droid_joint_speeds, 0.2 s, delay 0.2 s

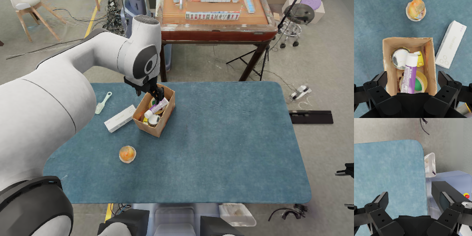R joints -14 -26 -28 -142 -14 115 13, 285 -536 300, -4 2 -100, -100 2 4, 85. L joints 8 21 -21 -97 12 103 141, 590 165 251, -20 13 -97, 39 92 4, 85. Camera 246 3 852, 40 4 -92, 9 -100 0

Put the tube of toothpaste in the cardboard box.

[0.00, 0.00, 0.00, 0.00, 0.00, 0.00, 0.00, 0.00, 0.00, 0.02, 0.00, 0.02, 0.00, -0.02, 0.00, 0.00]
